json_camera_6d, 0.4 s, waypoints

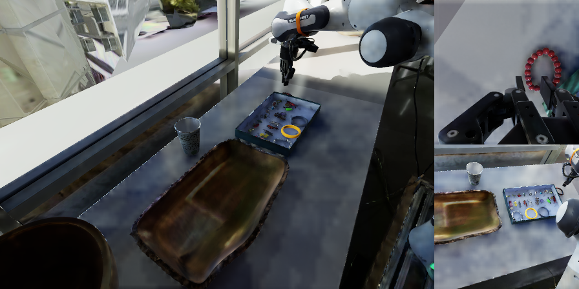R 319 -296 1093, 7 75 65, 10 65 -76, 25. Camera 574, -4 -75 -66
{"arm": {"position": [0.319, -0.296, 1.093], "rotation": [0.993, -0.117, 0.034, 0.102, 0.646, -0.757], "gripper": 0.025}}

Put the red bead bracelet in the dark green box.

{"arm": {"position": [0.315, -0.268, 1.111], "rotation": [0.978, -0.166, 0.123, 0.202, 0.638, -0.743], "gripper": 0.025}}
